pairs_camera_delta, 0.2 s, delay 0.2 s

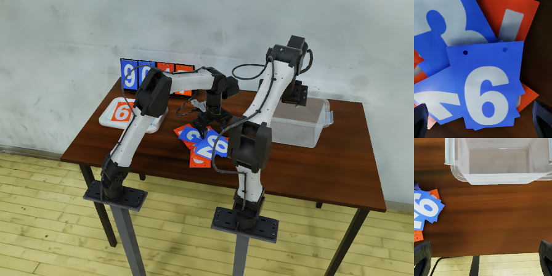R 233 -116 1060, 12 33 94, 97 16 -18, 98. L 21 -27 1321, -2 74 67, 77 -41 48, 97. Camera 943, 0 -74 -68

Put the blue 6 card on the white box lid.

R: position x=+0 y=+0 z=+0 grip=+1 | L: position x=+18 y=+0 z=-11 rotation rx=+0.5 ry=-1.8 rz=-2.3 grip=+1
